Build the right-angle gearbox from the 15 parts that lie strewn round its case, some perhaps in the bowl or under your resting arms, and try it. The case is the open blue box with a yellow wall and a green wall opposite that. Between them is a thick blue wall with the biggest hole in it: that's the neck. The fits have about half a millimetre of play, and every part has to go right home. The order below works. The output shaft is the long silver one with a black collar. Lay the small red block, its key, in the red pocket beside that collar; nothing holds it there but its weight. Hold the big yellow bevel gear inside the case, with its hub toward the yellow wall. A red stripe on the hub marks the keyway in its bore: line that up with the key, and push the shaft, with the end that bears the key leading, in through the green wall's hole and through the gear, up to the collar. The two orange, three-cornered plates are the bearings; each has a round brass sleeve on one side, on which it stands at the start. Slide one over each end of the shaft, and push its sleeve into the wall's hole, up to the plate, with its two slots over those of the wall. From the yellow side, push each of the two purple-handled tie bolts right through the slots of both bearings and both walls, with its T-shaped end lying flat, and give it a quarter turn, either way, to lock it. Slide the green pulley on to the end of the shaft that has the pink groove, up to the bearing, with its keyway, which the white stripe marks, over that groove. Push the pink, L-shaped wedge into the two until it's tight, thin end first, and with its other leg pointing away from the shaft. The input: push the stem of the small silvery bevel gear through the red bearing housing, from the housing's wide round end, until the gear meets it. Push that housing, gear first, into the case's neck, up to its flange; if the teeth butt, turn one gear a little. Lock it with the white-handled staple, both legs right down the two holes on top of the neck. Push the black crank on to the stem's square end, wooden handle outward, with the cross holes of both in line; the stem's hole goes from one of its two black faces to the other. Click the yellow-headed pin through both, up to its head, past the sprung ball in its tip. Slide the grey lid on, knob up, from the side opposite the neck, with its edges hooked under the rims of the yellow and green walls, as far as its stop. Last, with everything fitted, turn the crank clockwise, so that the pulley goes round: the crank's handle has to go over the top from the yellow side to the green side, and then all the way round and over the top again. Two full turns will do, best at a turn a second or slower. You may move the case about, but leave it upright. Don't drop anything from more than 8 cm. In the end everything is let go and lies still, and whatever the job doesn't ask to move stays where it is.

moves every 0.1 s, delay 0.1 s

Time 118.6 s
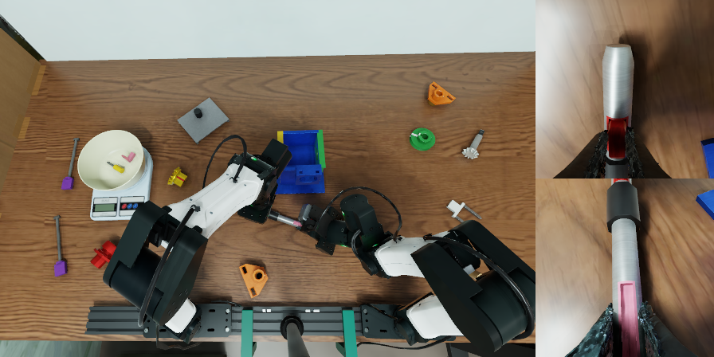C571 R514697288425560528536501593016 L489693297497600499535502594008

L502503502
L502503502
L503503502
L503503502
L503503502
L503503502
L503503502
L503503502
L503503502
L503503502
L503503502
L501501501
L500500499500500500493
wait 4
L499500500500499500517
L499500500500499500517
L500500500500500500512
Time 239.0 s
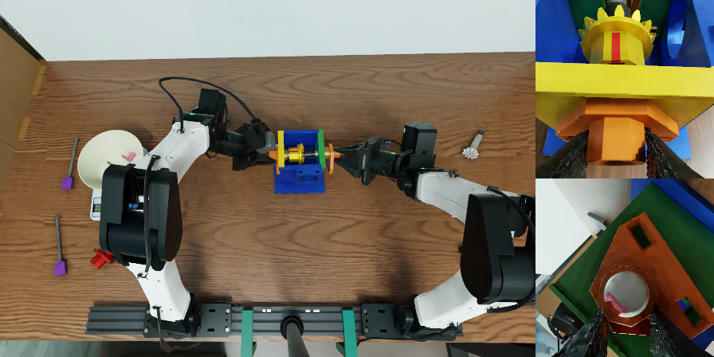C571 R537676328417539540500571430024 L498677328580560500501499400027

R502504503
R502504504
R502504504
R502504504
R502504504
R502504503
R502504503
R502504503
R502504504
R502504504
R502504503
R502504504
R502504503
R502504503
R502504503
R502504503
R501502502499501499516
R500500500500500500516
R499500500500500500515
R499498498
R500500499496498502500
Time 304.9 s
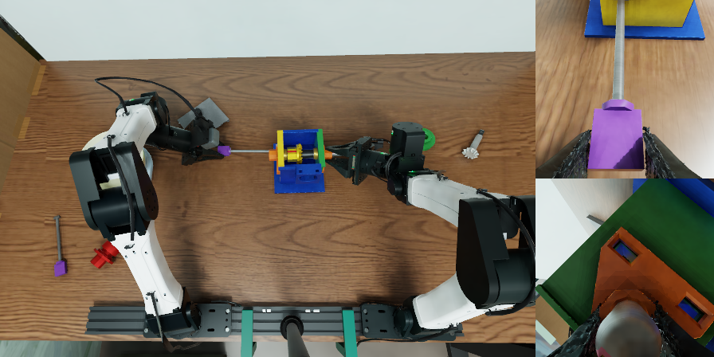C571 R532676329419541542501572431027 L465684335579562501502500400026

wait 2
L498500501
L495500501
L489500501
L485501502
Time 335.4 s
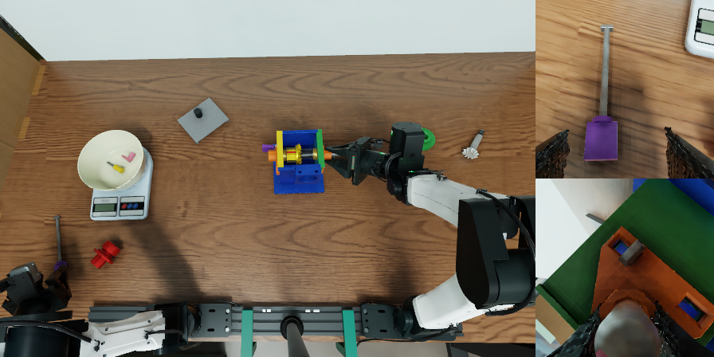C571 R531676329419541542501572431027 L365684259477559578596499529049

L490511489496497498500
L491511490496497498500
L491511490496497498500
L492511490496497498500
L492510490497497498500
L492510490497497498500
L492510490497497498500
L492510490497497498500
L492510490497497498500
L492510490497497498500
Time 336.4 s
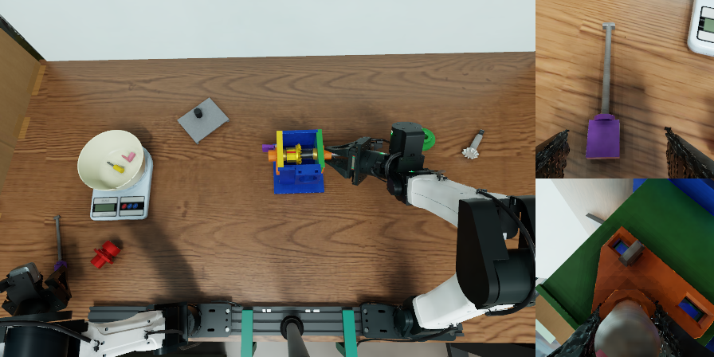C571 R531676329419541542501572431027 L365684259477559577596499529049

L492508492497498498500
L494505495497499499500
L497503497
L500502498
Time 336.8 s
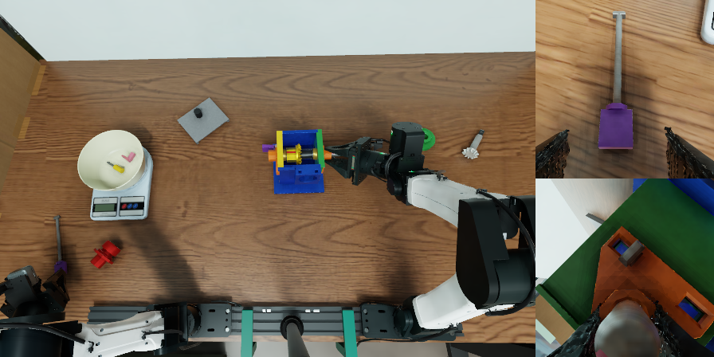C571 R531676329419541542501572431027 L363686257476562575595499531049

L500502499
hold
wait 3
L500506499500500499508
L500510499500500499508
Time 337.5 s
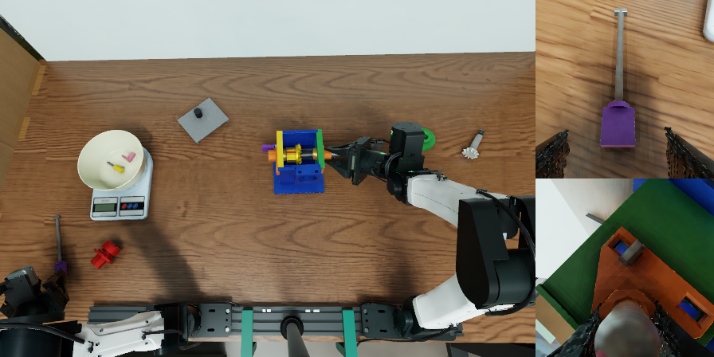C571 R531676329419541542501572431027 L363687257476562575595499531053

L500517501500500499515
L499519502500500500512
L502518502500500499505
L505516506
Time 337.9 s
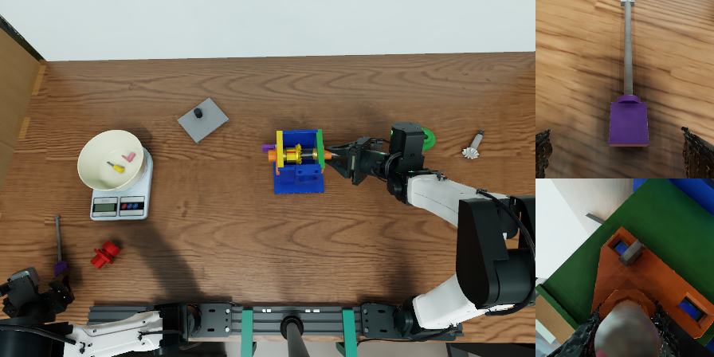C571 R531676329419541542501572431027 L360691256475562574595501532068

L506514509
L508514510501500496500
L510514511501500495500
L511513511501500495500
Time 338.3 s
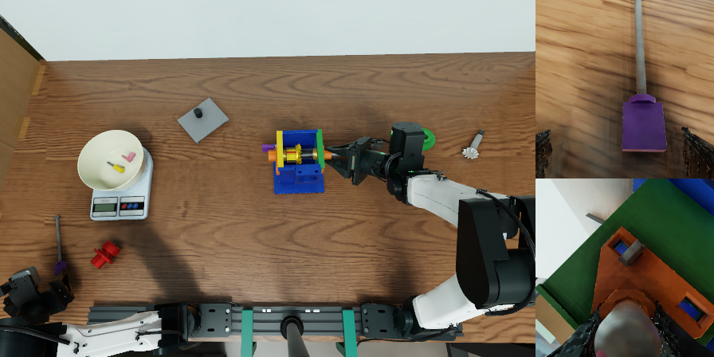C571 R531676329419541542501572431027 L358693257473562574595502532068

L511512511501501496500
L511512510500501496500
L511511509500501496500
L511510507500501496500
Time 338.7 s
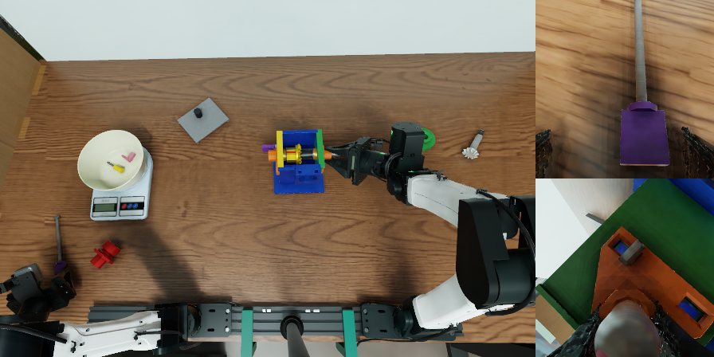C571 R531676329419541542501572431027 L358695259474562574595501532068

L511509506500501496500
L511508506500501497500
L511507506500501497500
L511507505501501497500
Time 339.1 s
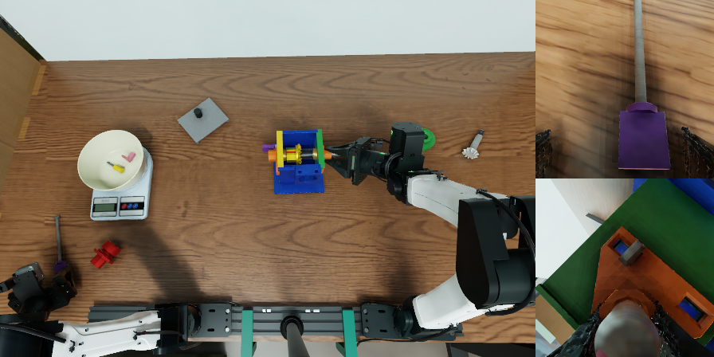C571 R531676329419541542501572431027 L358695259474562574595501533068

L512507505501501497500
L511507505501501497500
L511506505501501497500
L511506505501501497500
L511506505500501497500
L511506505500501497500
L511506505500501497500
L511506505501501497500
L511506505501501497500
L509505504
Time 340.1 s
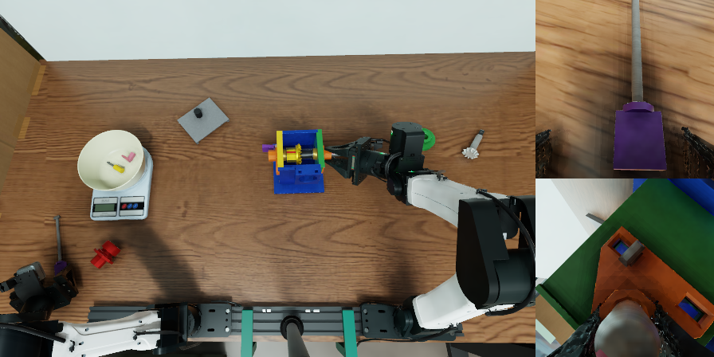C571 R531676329419541542501572431027 L359696260475562574594499533068

L508504504
L508504504
L507504504
L507503504
L507503504
L507504504
L507504504
L507504504
L507504504
L507504504
L506503503
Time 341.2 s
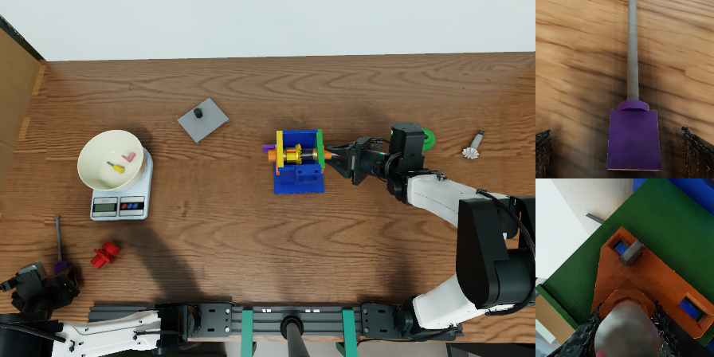C571 R531676329419541542501572431027 L360697260475562574595499533068

L504501502
L502500501
hold
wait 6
L501499501500500500460
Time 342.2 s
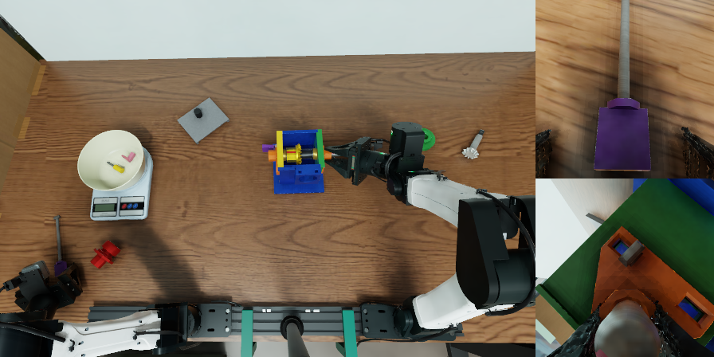C571 R531676329419541542501572431027 L361697260476562574595498532068

L501499501500500500460
L500499500500500500460
L499499500500500501472
L499499500500500501475
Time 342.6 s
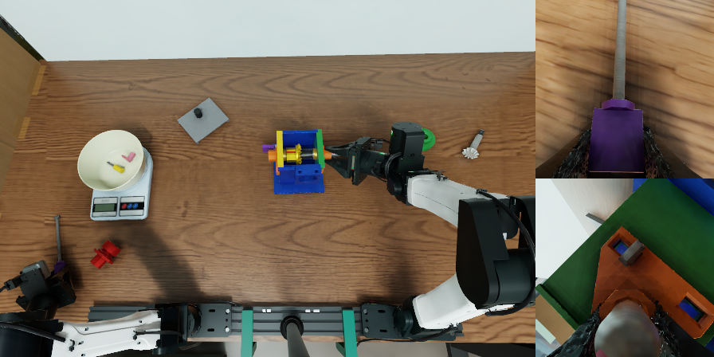C571 R531676329419541542501572431027 L361697261476562575595498532026

L499499500500500500475
L499499499500500500475
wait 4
L499492500
L499485500
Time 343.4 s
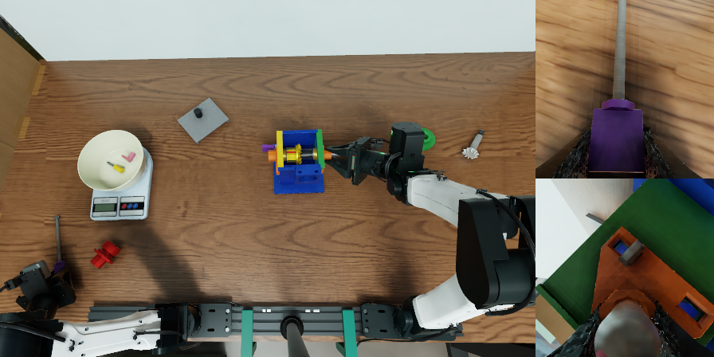C571 R531676329419541542501572431027 L361697261476562575595497532026

L501466502499502502490
L501449504499504504490
L500431509499509509490
L502423513499514513490
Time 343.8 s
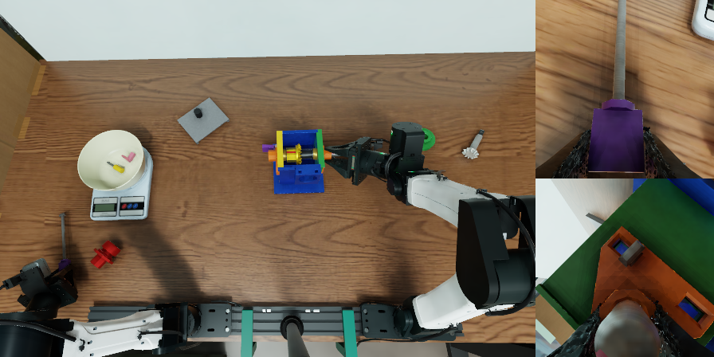C571 R531676329419541542501572431027 L367690262484563576594487530026

L511424519500518514490
L516426522501521514490
L522429526501524514490
L525432528502526515490
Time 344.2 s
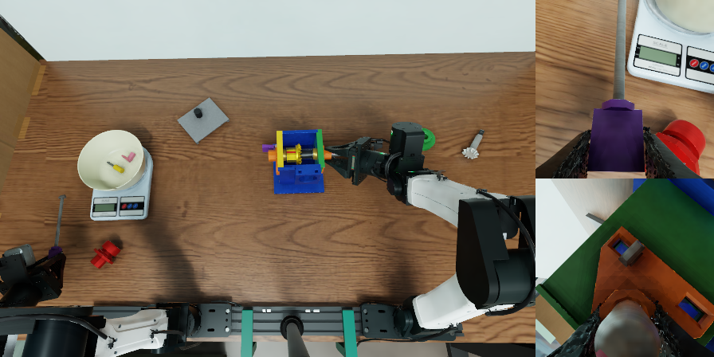C571 R531676329419541542501572431027 L375670268498564577598486514026

L530436530503528515490
L533439530504529515490
L537445532504531515490
L541449534505532514490
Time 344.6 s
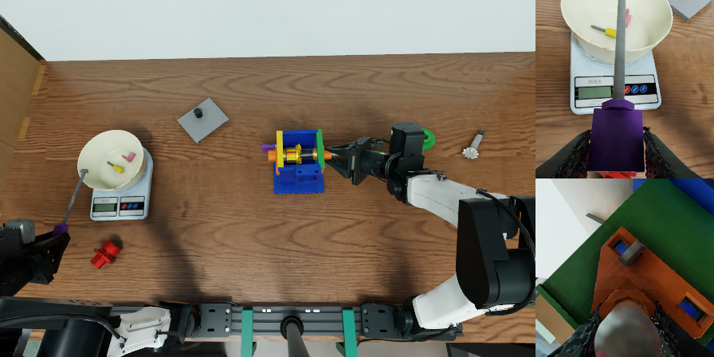C571 R531676329419541542501572431027 L389652277520564575598487484026

L546457536505533513490
L549464536505534512490
L552476536505535511490
L553485536505535509490
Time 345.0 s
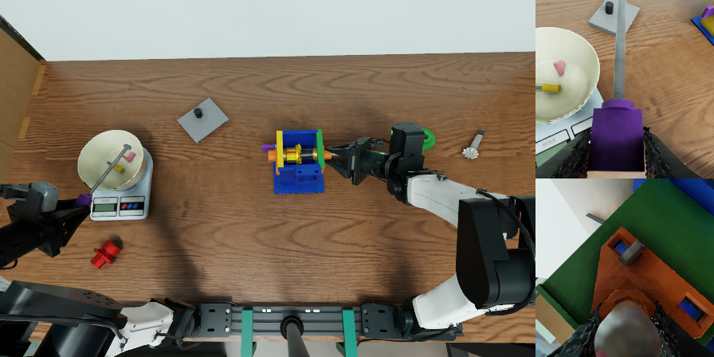C571 R531676329419541542501572431027 L407641290544563564586492449026

L553499535504534507490
L552509535503533506490
L549520533502532505490
L546526533503531505490
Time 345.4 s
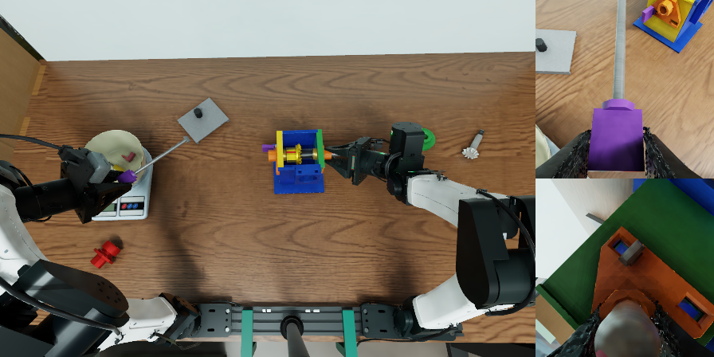C571 R531676329419541542501572431027 L430643304566563540555495417026

L543534531503529504490
L541538529503527504490
L538543526502525503490
L535547524502524503490
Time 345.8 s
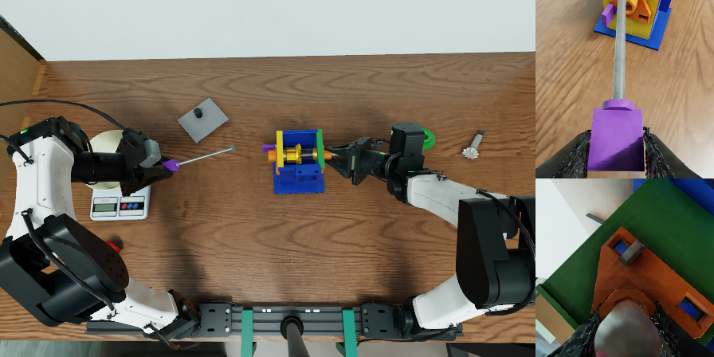C571 R531676329419541542501572431027 L444655313574564520529496405026

L529552522502521503490
L525554520503518503490
L520543515504513500490
L517533510504508497490
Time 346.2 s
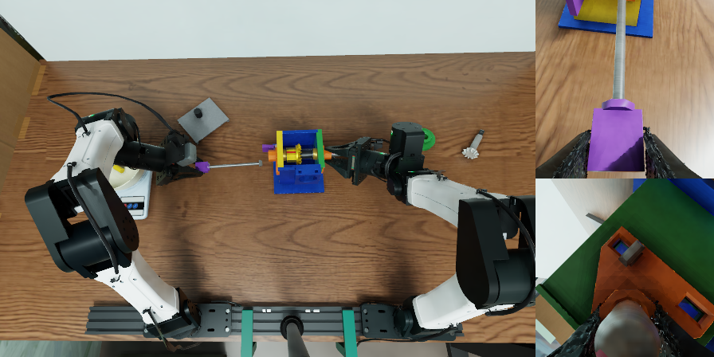C571 R531676329419541542501572431027 L455674319576564503507495400026

L512520506504504496490
L511512502502502495490
L509506500501501495490
L507503500502501496490
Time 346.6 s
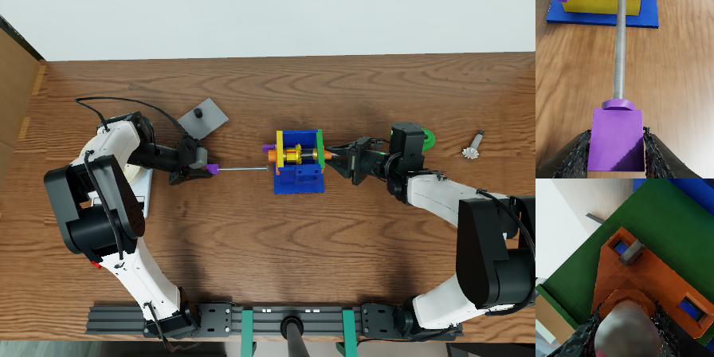C571 R531676329419541542501572431027 L459682321578563500503497400026

L504501500502501497490
L503501500
L503501500
L503501500
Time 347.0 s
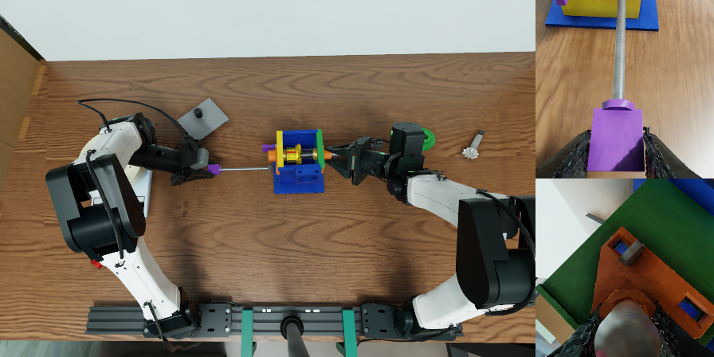C571 R531676329419541542501572431027 L459682321579562500502498400026

L503501500
L502501500
L502501500
L502500500
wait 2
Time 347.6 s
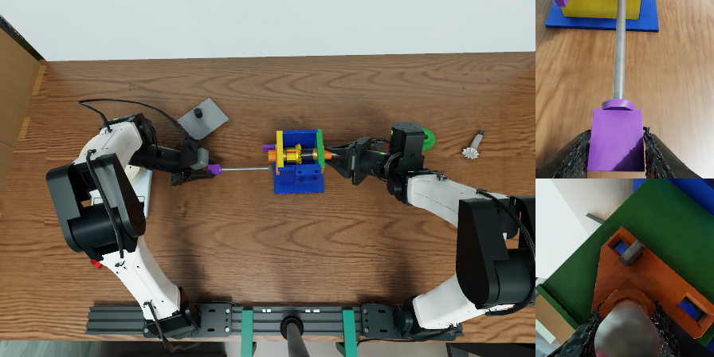C571 R531676329419541542501572431027 L460682321579561501502498400026

hold
hold
hold
hold
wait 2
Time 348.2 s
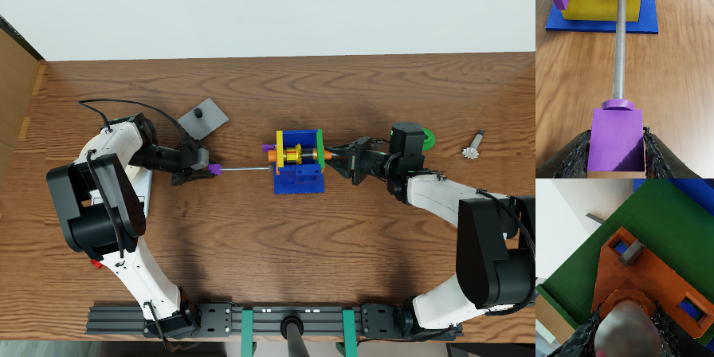C571 R531676329419541542501572431027 L460682321580560501502499400026

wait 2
L502501501
L504502501499500499490
L505502500
L505502500498500499490
L503501501
